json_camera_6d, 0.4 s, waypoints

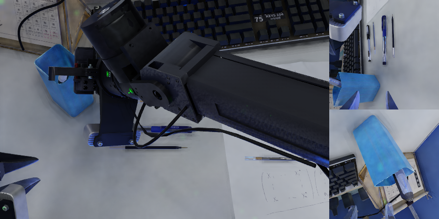R -100 -59 718, -46 -11 88, -89 1 -46, 28. L -181 84 660, 70 -26 66, 1 93 36, 26. Camera 715, -6 -52 -85
{"right": {"position": [-0.100, -0.059, 0.718], "rotation": [-0.046, 0.994, 0.102, -0.888, 0.006, -0.460], "gripper": 0.028}, "left": {"position": [-0.181, 0.084, 0.660], "rotation": [0.713, 0.240, -0.659, 0.013, 0.935, 0.355], "gripper": 0.026}}

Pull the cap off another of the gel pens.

{"right": {"position": [-0.062, -0.045, 0.740], "rotation": [-0.382, 0.880, -0.281, -0.772, -0.471, -0.427], "gripper": 0.028}, "left": {"position": [-0.179, 0.084, 0.662], "rotation": [0.718, 0.228, -0.658, 0.018, 0.938, 0.346], "gripper": 0.026}}
